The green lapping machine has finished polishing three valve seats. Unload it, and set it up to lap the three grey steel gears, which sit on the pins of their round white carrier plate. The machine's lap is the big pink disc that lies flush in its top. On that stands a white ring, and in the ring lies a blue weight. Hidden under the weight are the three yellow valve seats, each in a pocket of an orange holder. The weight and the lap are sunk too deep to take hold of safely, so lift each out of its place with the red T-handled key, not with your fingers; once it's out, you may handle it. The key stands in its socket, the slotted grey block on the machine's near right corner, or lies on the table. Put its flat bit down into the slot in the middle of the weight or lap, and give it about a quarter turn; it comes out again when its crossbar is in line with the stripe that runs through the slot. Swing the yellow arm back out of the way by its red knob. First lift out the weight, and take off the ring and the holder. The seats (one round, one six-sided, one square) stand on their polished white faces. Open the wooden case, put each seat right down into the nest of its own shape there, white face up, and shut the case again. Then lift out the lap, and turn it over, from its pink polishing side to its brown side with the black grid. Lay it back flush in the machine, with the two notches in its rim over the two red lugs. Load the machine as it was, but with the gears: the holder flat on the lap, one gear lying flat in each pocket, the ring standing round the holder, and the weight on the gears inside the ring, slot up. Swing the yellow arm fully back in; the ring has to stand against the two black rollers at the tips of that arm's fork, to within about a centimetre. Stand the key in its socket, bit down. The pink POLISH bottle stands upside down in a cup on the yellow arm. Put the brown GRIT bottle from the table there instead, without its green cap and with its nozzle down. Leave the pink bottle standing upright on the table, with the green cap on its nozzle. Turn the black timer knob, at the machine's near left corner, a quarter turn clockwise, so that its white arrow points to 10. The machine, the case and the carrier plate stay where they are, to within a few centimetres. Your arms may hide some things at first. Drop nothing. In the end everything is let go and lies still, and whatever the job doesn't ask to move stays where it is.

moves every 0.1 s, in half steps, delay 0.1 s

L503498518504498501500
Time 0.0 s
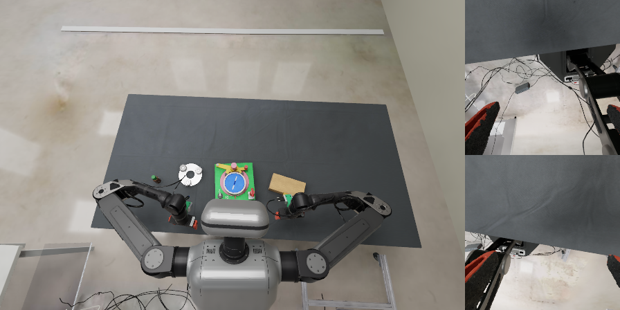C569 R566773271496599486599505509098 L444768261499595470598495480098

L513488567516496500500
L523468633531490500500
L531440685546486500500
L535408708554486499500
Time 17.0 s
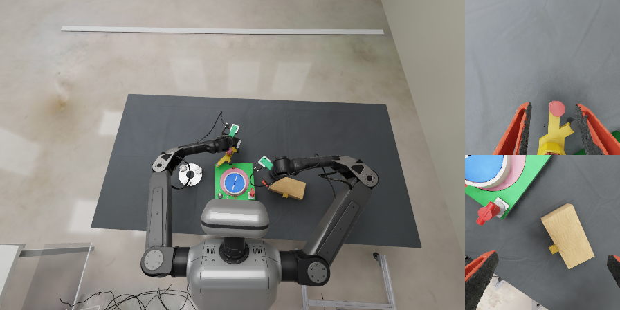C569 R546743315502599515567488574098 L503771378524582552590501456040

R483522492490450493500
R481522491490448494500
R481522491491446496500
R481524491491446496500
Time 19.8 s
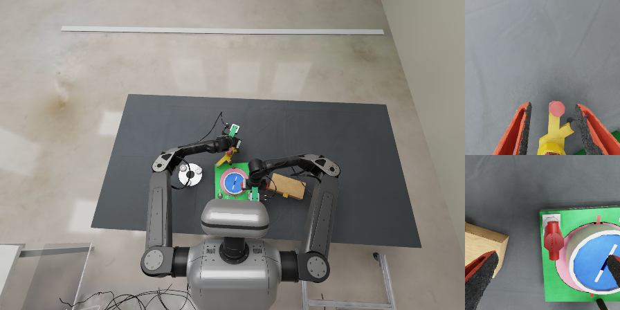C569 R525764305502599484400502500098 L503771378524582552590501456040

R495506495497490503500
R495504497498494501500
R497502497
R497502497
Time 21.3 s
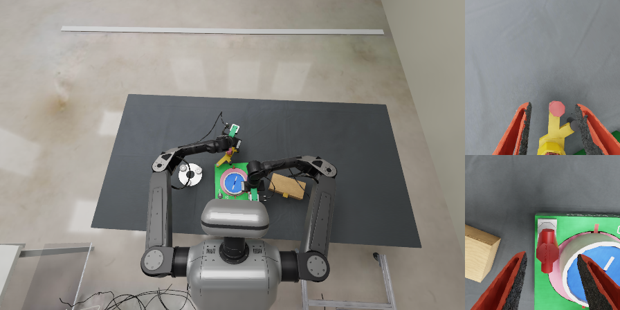C569 R524769304501599483400500495045 L503771378524582552590501456040

R507526502
R507530502
R506522500
R506520500
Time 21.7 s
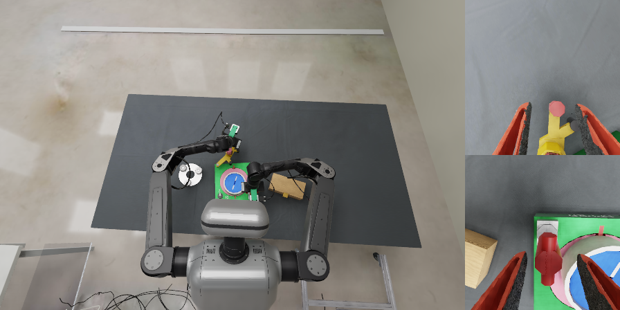C569 R524773304501599483400500495045 L503771378524582552590501456040

R505522503
R502524501
R504518501
R504512501
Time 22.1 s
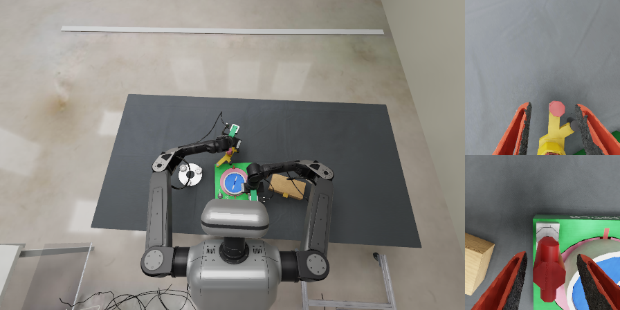C569 R524777304501599483400500495045 L503771378524582552590501456040

R505506503502500499460
R503502503502500499460
R505500503501502498469
R501500502500502500479
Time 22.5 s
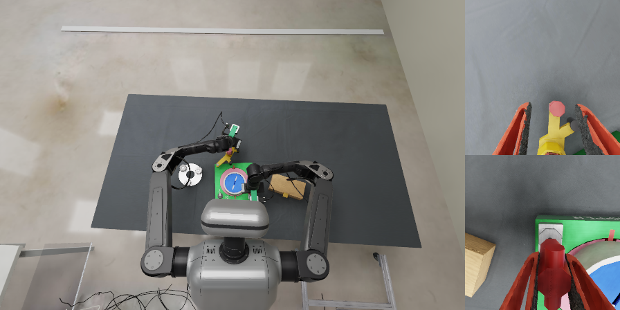C569 R525778304502599483400501495022 L503771378524582552590501456040

R501500502500500500479
R501500502500500500479
R500494500
R498488501
R498482501
R499478502
R501470504
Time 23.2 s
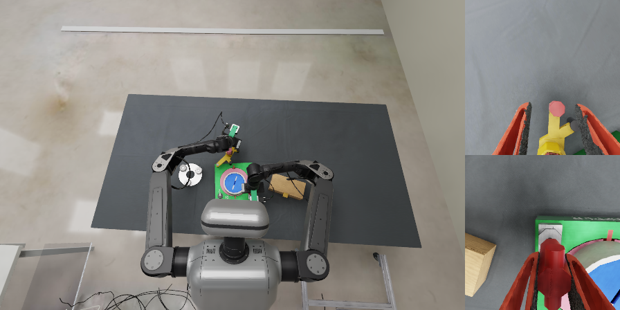C569 R525777304502598483400501495022 L503771378524582552590501456040

R502466501
R503462503502502501490
R501474504
R504486505
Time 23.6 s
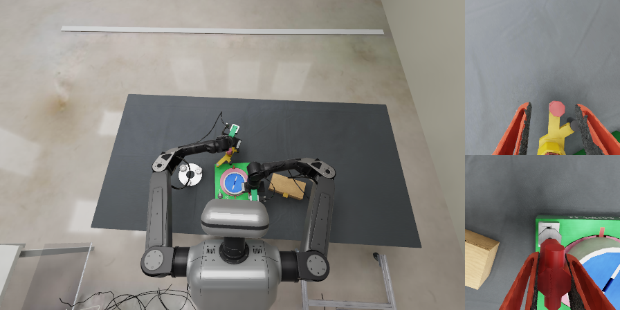C569 R525772304501599483400501495022 L503771378524582552590501456040

R503496503
R502498501
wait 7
L469502502
L416504503499502498500
L390504506
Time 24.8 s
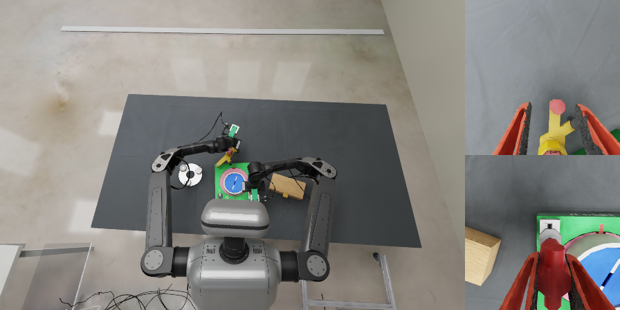C569 R525771305501599484400501496022 L499771377526582551589501454040

L414504512
L468502505
L505500496
L509502495
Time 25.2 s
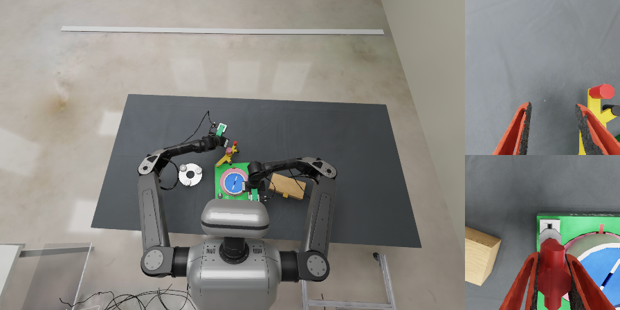C569 R525771305501599484400501496022 L486771380524582552590501457040

L507502496
L505500496
L503500497
hold
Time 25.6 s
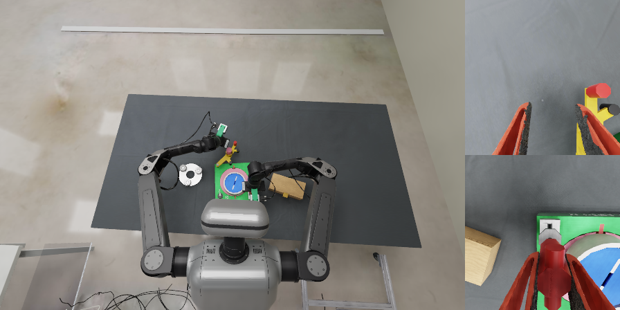C569 R525771305501599484400501496022 L487771379524582552590501456040

hold
R486486510500504500490
R461458525499516498490
R451448534502518499490
R461464523504506501490
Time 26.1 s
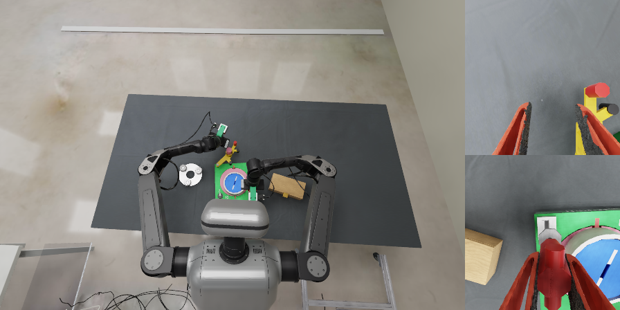C569 R521765308500598482400501505022 L487771379524582552590501456040

R481486507
R494498500
R496502499
hold
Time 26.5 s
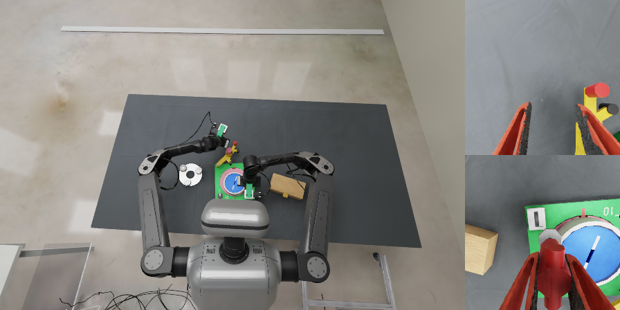C569 R519763309500599484400501505022 L488771379525582552590501456040

hold
R477502515500510500490
R434506547500530500490
R399508570501544502490
R404508556501536502490
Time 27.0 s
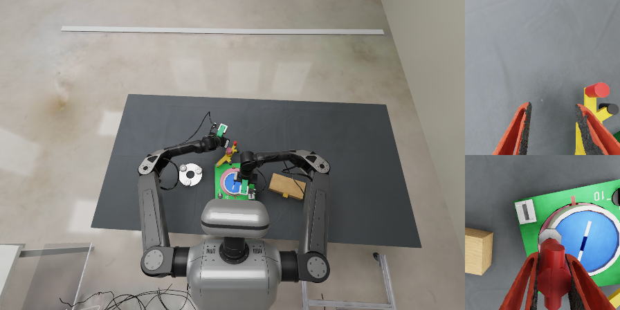C569 R513764316498599484402502520022 L488771379525582552590501456040

R444504522500514500490
R477504500
R495504497
R499502498
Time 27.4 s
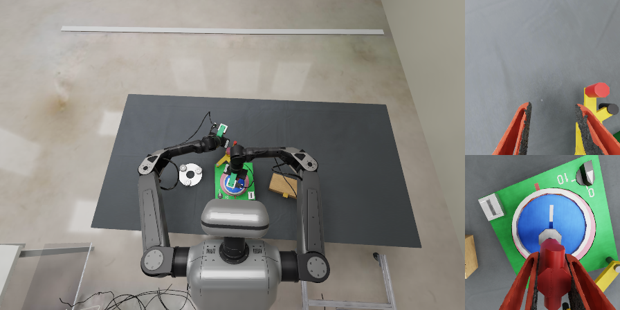C569 R504764321496599485405501531022 L488771379525582552590501456040

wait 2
R499508498499500502490
R497522497
R497528497499498502490
R499518496
R499506498
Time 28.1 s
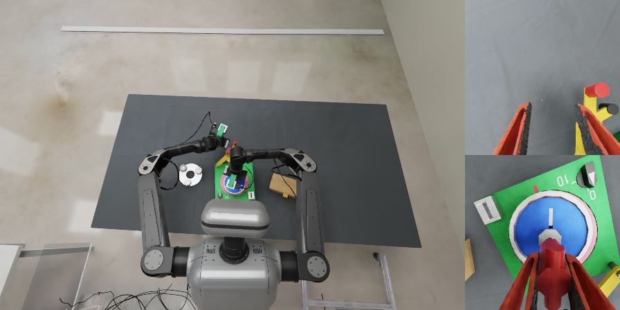C569 R503768320495598483405501531022 L488771379525582552590501456040

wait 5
R501502502
R501504502
R501506502
R500506500498502501490
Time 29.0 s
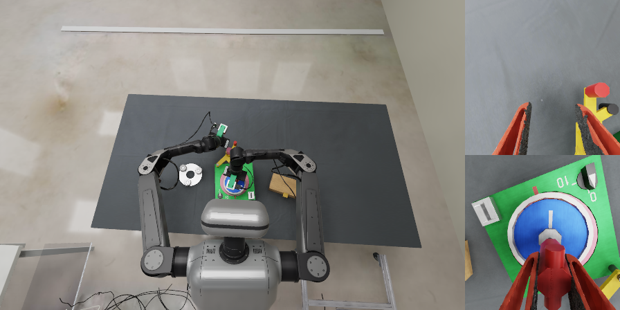C569 R503768320495599484405500530022 L488771379525582552590501456040

hold
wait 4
R500504500
R500506500
R502506499
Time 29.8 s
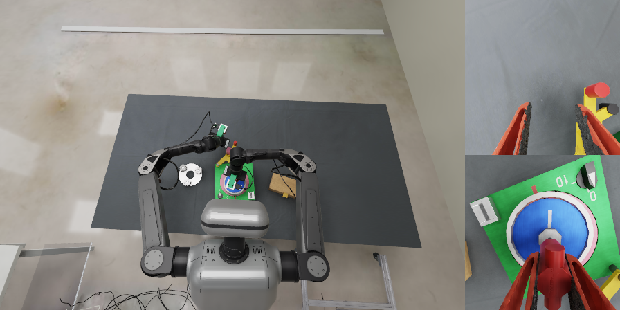C569 R503769320495598483405500531022 L488771379525582552590501456040

R502506499
R502506501
R502506501
R502504501
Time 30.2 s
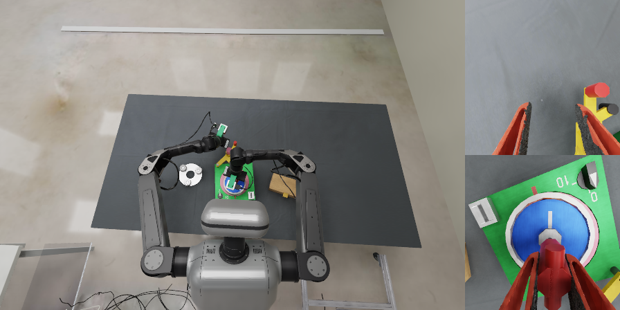C569 R503770320495598483405500531022 L488771379525582552590501456040

R502504501
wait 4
R502502501
R502504501
R501506502
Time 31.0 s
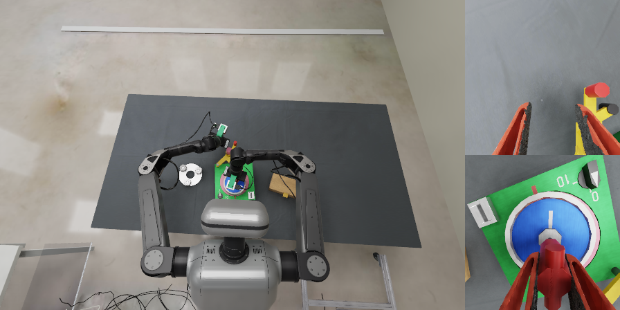C569 R503771320494598483405500531022 L488771379525582552590501456040

R500504500
R499502498500514500490
R499500496500528500490
R499500498500534500490
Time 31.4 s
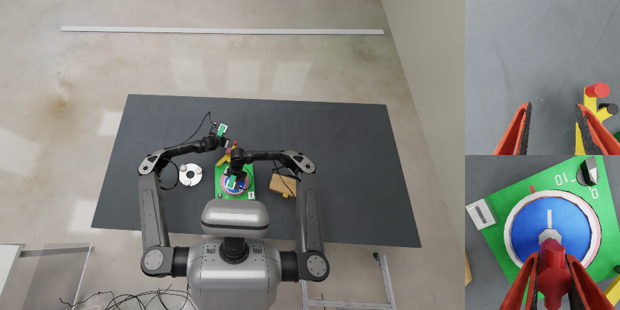C569 R503771320493598484408500540022 L488771379525582552590501456040

R501500498500536500490
R501500498500536500490
R501500498501534502490
R501500498501534502490
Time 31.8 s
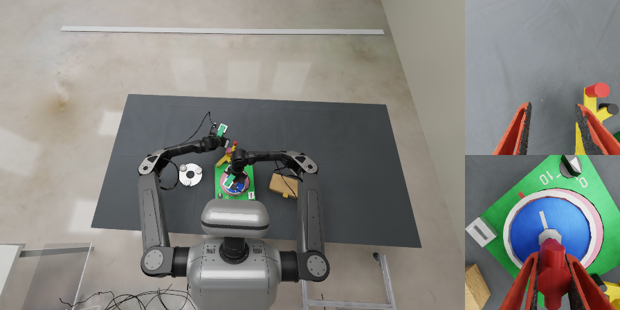C569 R503771320490598486420500560022 L488771379525582552590501456040

R501500498500536500490
R501502498500536500490
R501502496500534500490
R501500496501534502490
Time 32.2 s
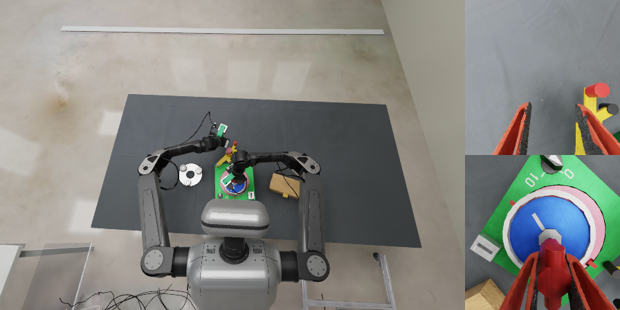C569 R503771320486599490441500581022 L488771379525582552590501456040

R498500494501534502490
R499502496500534500490
R499502496498534501490
R499502496498534501490
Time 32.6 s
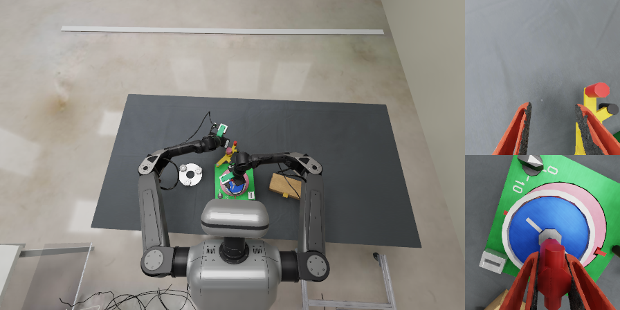C569 R503771320484599494461500592022 L488771379525582552590501456040

R500502494500536500490
R500502494500536500490
R500502494500534500490
R501502496500534500490
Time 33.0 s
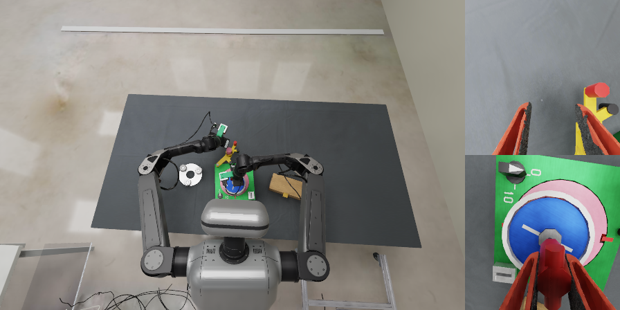C569 R503771319483599499490500600022 L488771379525582552590501456040

R501502496500534500490
R498502494500532500490
R496500493500530500490
R496500493500518500490
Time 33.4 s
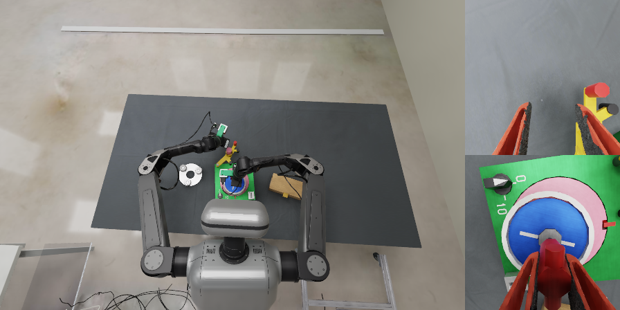C569 R503771319483598503512499599022 L488771379525582552590501456040

R496502493500520500490
R496502495500530500490
R496502495500518500490
R499502496
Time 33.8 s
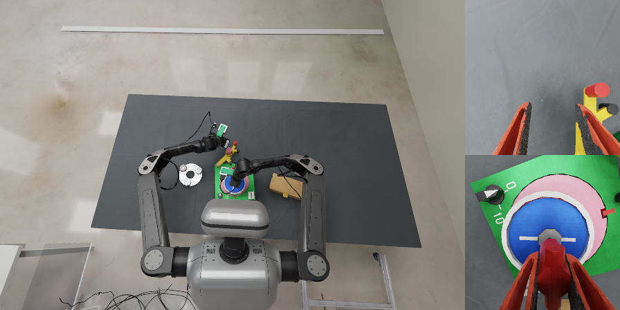C569 R503771319483598506530499595022 L488771379525582552590501456040

R497502497
R496502495
R496502495
R497500497
R497502497
R497502497
R497500497
R499500496
hold
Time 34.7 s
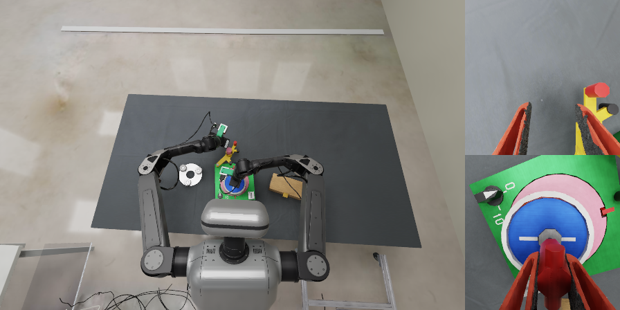C569 R503771319484598506530499595022 L488771379525582552590501456040

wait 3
R500496500
R502492501
R502488501
R501486504
R501482504
R502476506
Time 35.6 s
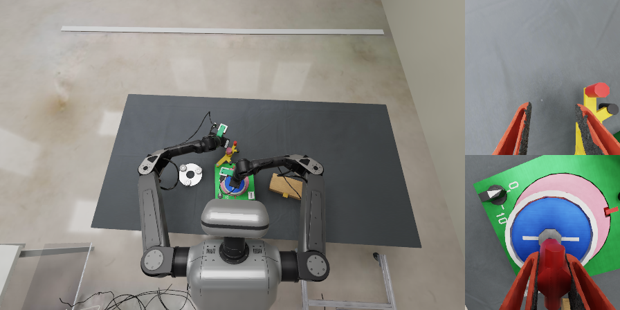C569 R503771318484599504530501595022 L488771379525582552590501456040

R502470508
R501462512
R501456512
R501452512
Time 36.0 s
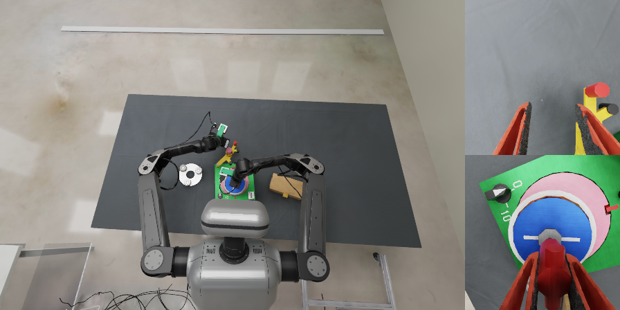C569 R503768317484599503530501595022 L488771379525582552590501456040

R499450513506500500490
R499452517507502502490
R499464517507502502490
R500476515
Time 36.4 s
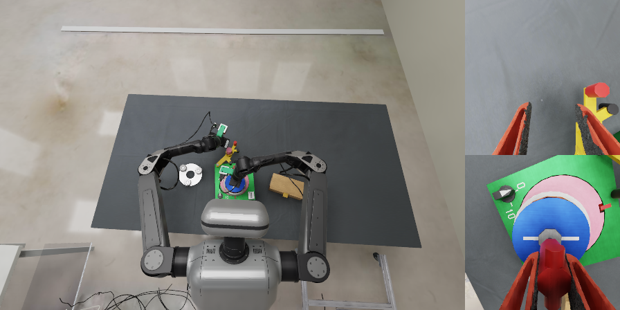C569 R503762317484599504531501595022 L488771379525582552590501456040

R501484512
R501484512
R501484512
R501488510
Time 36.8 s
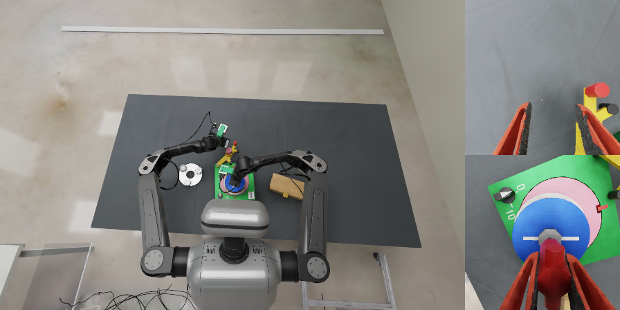C569 R503762318484599505531500595022 L488771379525582552590501456040

R502494506
hold
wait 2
R528492540500520500490
R600474621498566501490
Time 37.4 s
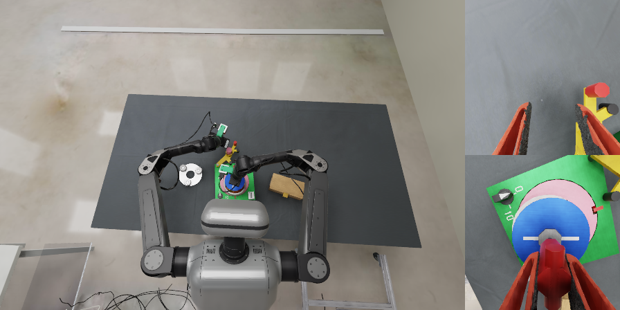C569 R503760318484598506532500595022 L488771379525582552590501456040

R677454689499606502490
R649460647504578499490
R622466595504554499490
R549486528499524502490
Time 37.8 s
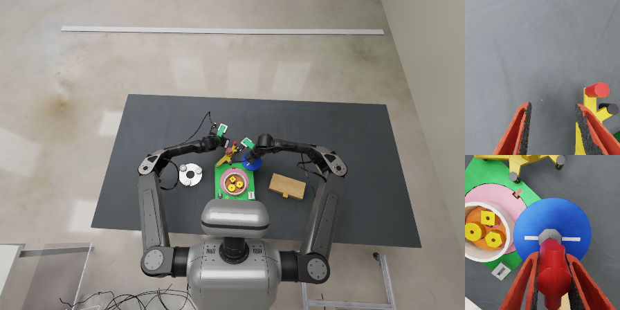C569 R527754344488598513574500567022 L488771379525582552590501456040

R518494514499510502490
R505498505
R504498505
R503498503
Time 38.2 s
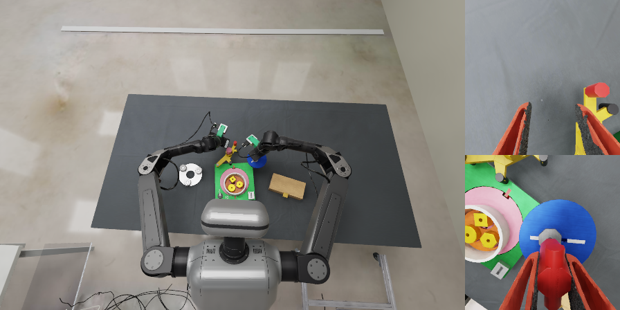C569 R530753346487598513578502562022 L488771379525582552590501456040

R501498504
hold
R519534515502506499490
R561618541502522499490
R609698546499536496490
R617702517492534494490
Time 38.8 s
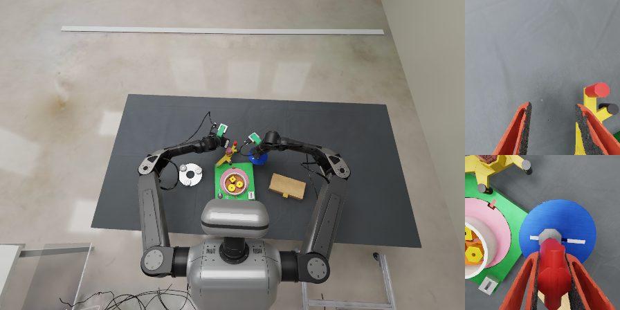C569 R538767356489597521584498554022 L488771379525582552590501456040

R572628482486518496490
R520548482492504500490
R493502498
R494498502
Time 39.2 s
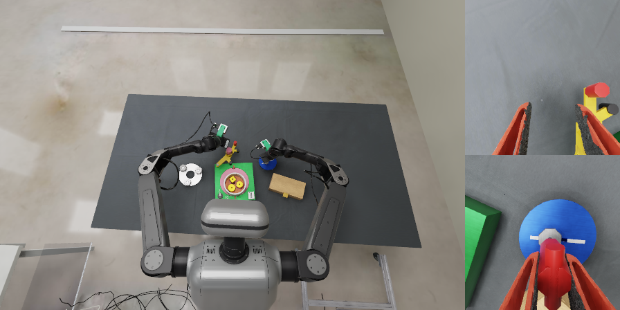C569 R549784353493599515589500545022 L488771379525582552590501456040

R496498499
R496498499
R496500499
R496500499
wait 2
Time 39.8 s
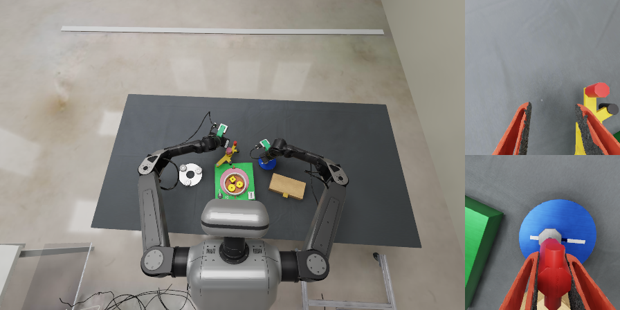C569 R548784353493599515589500545022 L488771379525582552590501456040

hold
R500512500
R498524501
R499534498
R500534494
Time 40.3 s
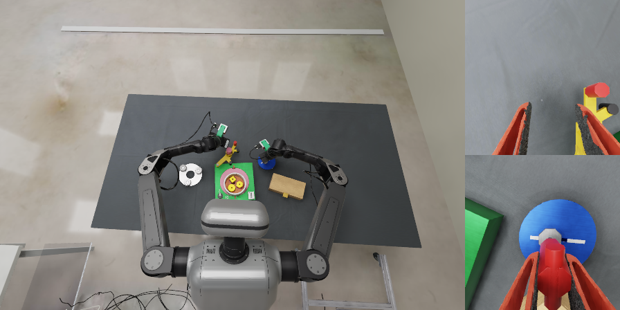C569 R548786354492598516589499546022 L488771379525582552590501456040

R501526496
R501518498
R501512498499500498519
R501508498499500498519
